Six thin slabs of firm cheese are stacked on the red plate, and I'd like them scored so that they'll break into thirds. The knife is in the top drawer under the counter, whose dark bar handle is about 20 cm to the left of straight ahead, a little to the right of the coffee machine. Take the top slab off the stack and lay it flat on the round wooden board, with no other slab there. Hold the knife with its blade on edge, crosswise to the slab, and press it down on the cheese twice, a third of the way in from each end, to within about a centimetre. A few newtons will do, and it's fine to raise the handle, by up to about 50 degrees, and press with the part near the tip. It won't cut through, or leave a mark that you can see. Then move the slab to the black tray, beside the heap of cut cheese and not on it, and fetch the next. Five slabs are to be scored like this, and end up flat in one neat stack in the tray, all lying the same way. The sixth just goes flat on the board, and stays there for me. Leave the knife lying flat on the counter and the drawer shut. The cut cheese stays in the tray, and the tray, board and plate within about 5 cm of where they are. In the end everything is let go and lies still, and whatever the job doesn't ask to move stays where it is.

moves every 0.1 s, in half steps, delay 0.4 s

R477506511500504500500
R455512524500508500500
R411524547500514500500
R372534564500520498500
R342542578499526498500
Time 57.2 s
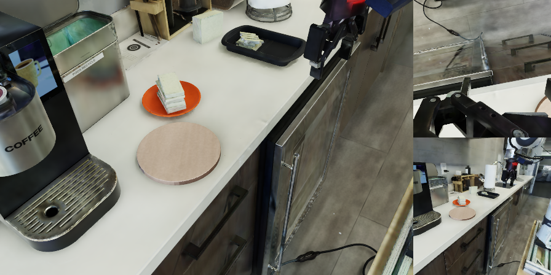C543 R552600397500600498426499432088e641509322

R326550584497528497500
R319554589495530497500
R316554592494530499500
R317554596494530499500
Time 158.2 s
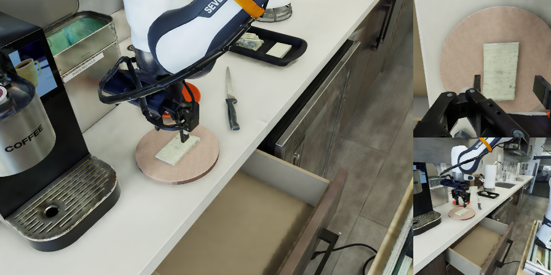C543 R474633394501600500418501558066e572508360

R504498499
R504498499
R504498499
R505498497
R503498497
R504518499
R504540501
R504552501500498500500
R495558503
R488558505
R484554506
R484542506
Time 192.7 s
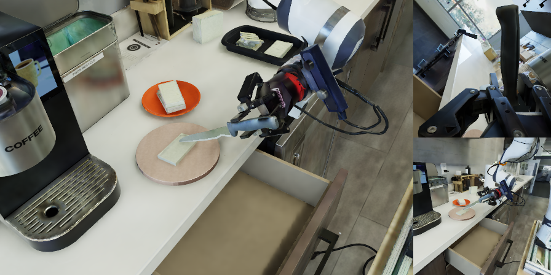C543 R508611372435498424453423542030e577509372

R504478509505500512490
R504478509505500512490
R504478509504500511490
R502478509504500511490
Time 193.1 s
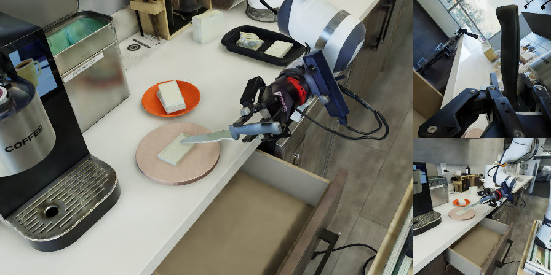C543 R509613372435498424454421541030e576509373

R501478506502500509490
R497482503503498507490
R496484501
R496488501
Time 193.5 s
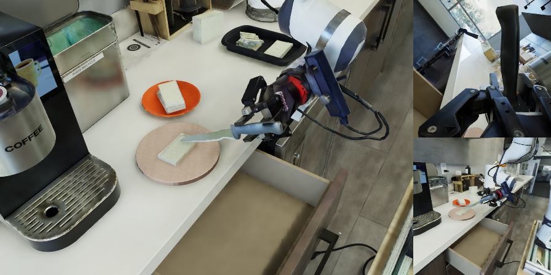C543 R509612373435498424456420541030e576509373

R496492499
R499496498
hold
hold
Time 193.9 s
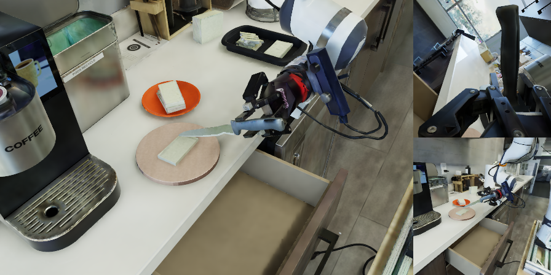C543 R509611373435496424458418540030e577509374

hold
hold
hold
hold
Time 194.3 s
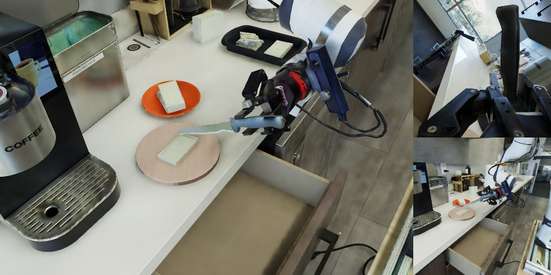C543 R509609373435496424459418539030e577509373

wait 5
R500508500
R502512499
R505516497
R507522497
R507524497
R507528497
R507528497
R507528497
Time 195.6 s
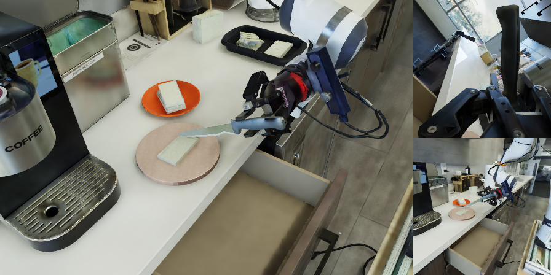C543 R510610373435496424458418540030e577509373

R509528498
R508528500
R508528500503502505490
R510528500
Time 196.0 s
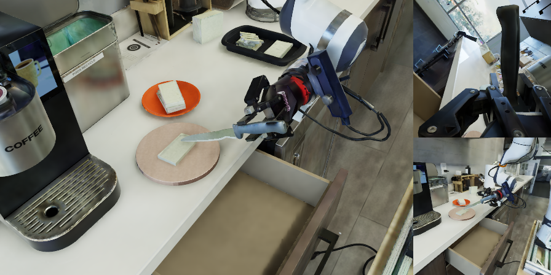C543 R510612372436496424457420540030e576510374

R508526502
R508524502
R507522504
R505520503
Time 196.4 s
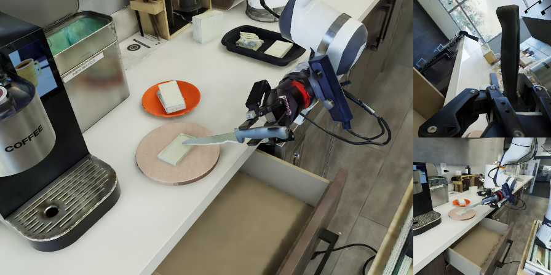C543 R511614371436497423457419539030e575510374

R505520503
R505520503
R505518503
R503516505
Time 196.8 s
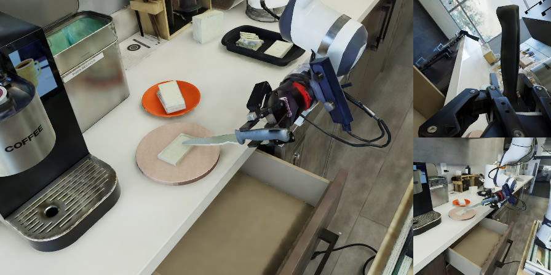C543 R511614371436497423458418539030e574511374

R501514504
R499512504
R498512501
R496510501
